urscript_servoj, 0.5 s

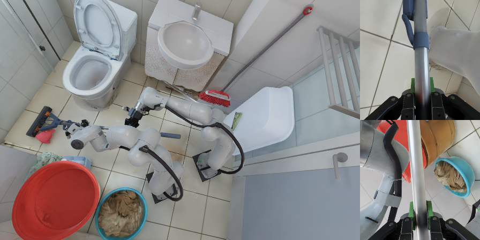R joints 22 28 21 -92 61 103 1, 374 373 460, -61 70 -38, -10 -54 -83, 21. L joints 18 28 25 -110 -76 139 16, 576 620 272, 62 -10 -77, 77 -11 63, 21. Camera 27 414 1599, 26 -34 -90, -37 -90 24
servoj([0.3812, 0.4895, 0.3626, -1.6072, 1.0614, 1.8036, 0.0201]) # right
rq_move(193) # right
servoj([0.3115, 0.4919, 0.4426, -1.9285, -1.3185, 2.4281, 0.2864]) # left
rq_move(193) # left

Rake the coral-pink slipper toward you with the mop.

servoj([0.3188, 0.1797, 0.3653, -1.9085, 1.1515, 1.7741, 0.0673]) # right
rq_move(255) # right
servoj([0.2321, 0.2339, 0.4698, -2.2181, -1.1858, 2.4589, 0.2052]) # left
rq_move(255) # left
